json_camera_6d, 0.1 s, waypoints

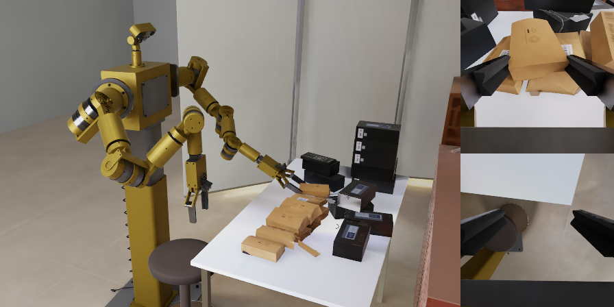R -109 225 1576, 4 94 35, -35 34 -87, 91. L 325 159 1977, 82 56 -9, -34 34 -88, 76. Camera 879, 0 -94 -34
{"right": {"position": [-0.109, 0.225, 1.576], "rotation": [0.936, 0.092, -0.340, -0.350, 0.341, -0.872], "gripper": 0.091}, "left": {"position": [0.325, 0.159, 1.977], "rotation": [0.463, -0.750, -0.472, -0.336, 0.344, -0.877], "gripper": 0.076}}

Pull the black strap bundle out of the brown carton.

{"right": {"position": [-0.105, 0.225, 1.582], "rotation": [0.941, 0.079, -0.328, -0.334, 0.351, -0.875], "gripper": 0.091}, "left": {"position": [0.322, 0.153, 1.976], "rotation": [0.466, -0.747, -0.474, -0.331, 0.350, -0.877], "gripper": 0.069}}
